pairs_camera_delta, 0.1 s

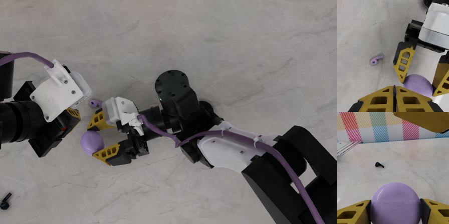R -134 56 723, -95 31 5, -27 -89 38, 49. L -164 4 663, 46 -8 89, 60 76 -24, 0. Camera 780, 0 -29 -96

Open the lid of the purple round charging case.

R: position x=-37 y=-15 z=-20 rotation rx=+2.6 ry=-11.4 rz=+3.9 grip=-41 | L: position x=-5 y=+18 z=-18 rotation rx=+1.5 ry=+4.8 rz=+9.4
